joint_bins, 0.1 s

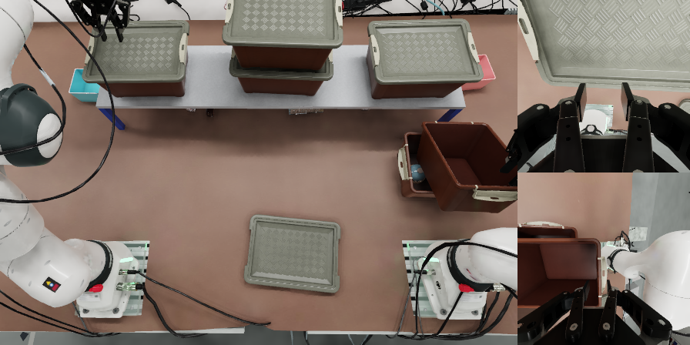R joints -1 -46 -11 -152 -1 82 88, 186 -552 322, -41 16 -90, -90 4 42, 40. L joints -32 21 30 -77 -7 78 -4, 563 433 390, -30 8 -95, -2 -100 -8, 40. Camera -43 32 1036, 32 2 -95, 0 -100 -3

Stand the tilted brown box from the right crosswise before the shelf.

128 126 128 124 128 130 128 115 128 128 128 128 128 128 128 115
